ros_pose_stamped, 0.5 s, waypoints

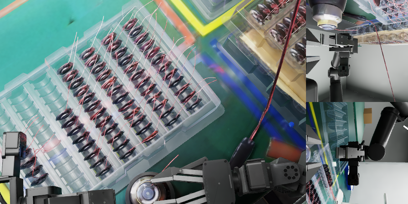R 216 -5 119, 50 87 -4, 87 -50 0, 31. L 260 76 148, -50 -87 0, 0 0 100, 17. Camera 187 32 884, 21 -15 -97, -60 -80 0
right_pose: {position: {x: 0.2163, y: -0.0045, z: 0.1192}, orientation: {x: -0.623, y: -0.361, z: -0.601, w: 0.347}}
right_gripper: {position: 0.0309}
left_pose: {position: {x: 0.2603, y: 0.0756, z: 0.1479}, orientation: {x: 0.682, y: -0.184, z: -0.182, w: 0.684}}
left_gripper: {position: 0.0169}

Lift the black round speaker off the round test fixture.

right_pose: {position: {x: 0.2219, y: 0.0063, z: 0.1112}, orientation: {x: -0.621, y: -0.363, z: -0.603, w: 0.346}}
right_gripper: {position: 0.0305}
left_pose: {position: {x: 0.2604, y: 0.0756, z: 0.1480}, orientation: {x: 0.681, y: -0.183, z: -0.182, w: 0.685}}
left_gripper: {position: 0.0159}
